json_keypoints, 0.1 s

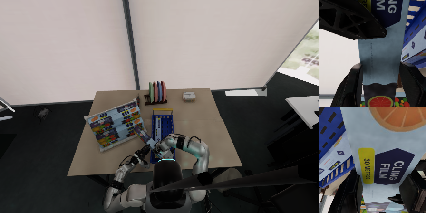R 249 44 166, 26 24 -93, -69 73 -1, 37. L 265 91 158, 70 -72 0, -1 0 -100, 39. Camera -87 48 1020, 62 -3 -79, -3 -100 2
{"right": {"points": [217.5, 15.3, 278.5, 268.7, 23.3, 166.6, 229.6, 64.5, 166.1]}, "left": {"points": [181.0, 176.9, 158.0, 264.5, 90.8, 128.0, 264.8, 90.9, 187.3]}}

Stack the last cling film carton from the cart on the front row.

{"right": {"points": [217.5, 15.2, 278.4, 265.7, 26.2, 166.4, 232.5, 61.2, 165.9]}, "left": {"points": [181.0, 176.9, 158.0, 264.5, 90.9, 134.3, 264.8, 90.9, 181.0]}}
